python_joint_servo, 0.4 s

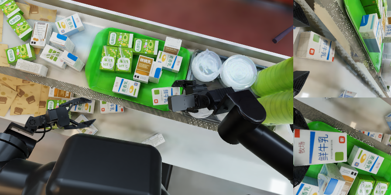R joints -44 -67 73 -131 3 30 49, 319 -122 227, 8 42 -91, 91 34 24, 62. L joints 28 25 0 -65 3 -44 -50, 186 204 62, 46 -77 -43, -86 -51 0, 81. Camera 165 -42 1144, 12 3 -99, 25 -97 0
right.servo_j([-0.769, -1.162, 1.280, -2.290, 0.052, 0.525, 0.852])
right.gripper.move(0.062)
left.servo_j([0.493, 0.432, 0.008, -1.131, 0.046, -0.766, -0.879])
left.gripper.move(0.081)

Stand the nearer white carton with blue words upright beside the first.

right.servo_j([-0.869, -1.171, 1.427, -2.410, 0.530, 0.443, 0.972])
right.gripper.move(0.050)
left.gripper.move(0.082)
